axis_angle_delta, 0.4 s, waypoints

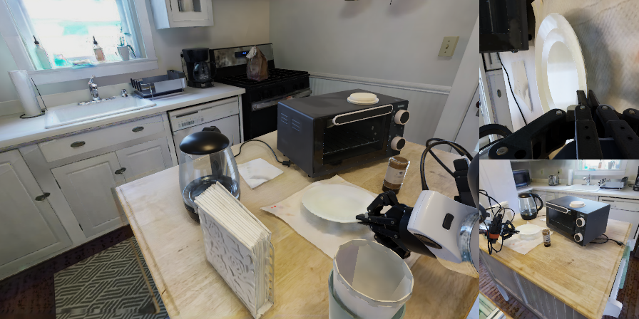R 439 52 50, 80 -28 -53, -50 18 -85, 5. Camera 297 484 422, 70 -53 -48, -62 -78 -6

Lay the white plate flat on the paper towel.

position: 0.4 -0.1 -1.2; rotation: -0.87 0.50 0.04 0.4; gripper: 0.0
